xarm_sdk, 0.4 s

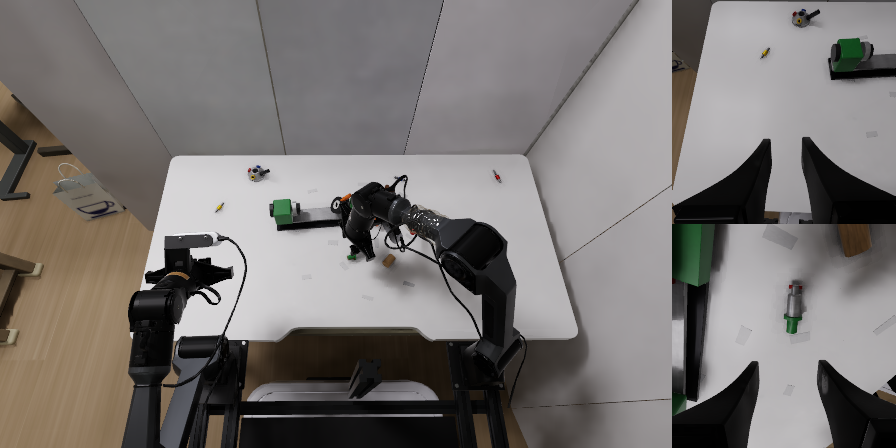R 286 -11 99, -3 14 -99, -91 -42 -3, 46. L 168 316 259, 64 4 -77, 6 -100 0, 24. Camera -126 32 1012, 46 0 -89, 0 -100 0
right.set_servo_cartesian([285.8, -11.4, 99.1, -178.2, 8.2, -64.8])
right.set_gripper_position(395)
left.set_servo_cartesian([167.9, 316.1, 258.9, -179.8, -39.6, 3.1])
left.set_gripper_position(201)

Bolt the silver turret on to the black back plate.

right.set_servo_cartesian([281.0, -11.3, 74.1, -180.0, 7.4, -69.9])
right.set_gripper_position(407)
left.set_servo_cartesian([168.0, 315.9, 258.8, -179.7, -39.5, 3.1])
left.set_gripper_position(227)
